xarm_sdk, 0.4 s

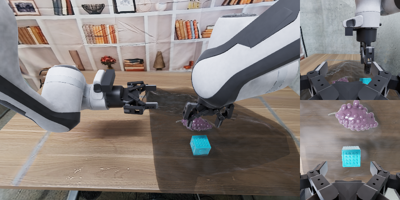R 418 -129 136, -1 -1 -100, 0 -100 1, 85. L 482 32 211, 0 -100 0, -100 0 0, 85. Camera 80 58 536, 76 -2 -65, -2 -100 0
right.set_servo_cartesian([418.4, -129.0, 135.5, 179.7, 0.5, -0.1])
right.set_gripper_position(849)
left.set_servo_cartesian([482.4, 31.5, 211.2, -16.9, -89.7, 106.7])
left.set_gripper_position(848)

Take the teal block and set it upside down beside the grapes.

right.set_servo_cartesian([416.2, -130.0, 136.7, 179.7, 0.3, -0.1])
right.set_gripper_position(850)
left.set_servo_cartesian([482.4, 31.5, 211.2, -9.4, -89.7, 99.3])
left.set_gripper_position(849)
